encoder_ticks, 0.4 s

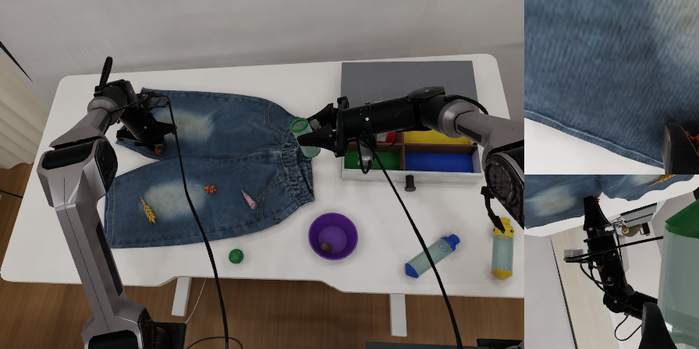R joints 17 129 -83 87 63 67, 395 30 189, 0 95 -32, -96 9 27, 35. L joints 13 142 -106 -1 56 7, 467 415 20, 0 0 -100, 10 -99 0, 19. Camera 1 1 856, 41 15 -90, 5 -99 -14
2246,3520,1100,3043,2770,2813,35,2195,3662,845,2040,2682,2131,19

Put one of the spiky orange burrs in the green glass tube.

2244,3525,1102,3044,2772,2812,0,2187,3607,842,2040,2730,2124,15
